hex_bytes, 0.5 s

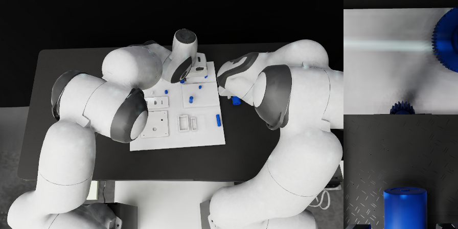R 260 1026 464, -22 98 -2, 97 22 7, 48. L 31 1014 543, -2 100 -2, 100 2 7, 14. Camera 1057, -1 94 35, 100 1 0

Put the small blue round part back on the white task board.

8008008008008008005F38007FC80E800800800FFF
